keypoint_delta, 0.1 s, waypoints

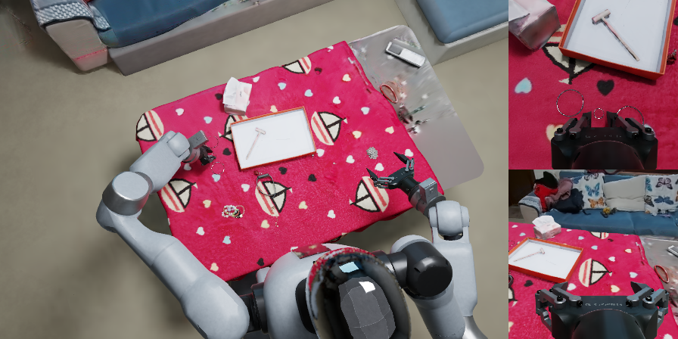R 403 1241 318, -39 58 71, 86 -3 50, 102. L -163 1464 397, 32 93 18, 50 0 -86, 26. Camera 1479, 0 97 23, 100 0 0

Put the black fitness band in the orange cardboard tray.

L512474494498499504502499496
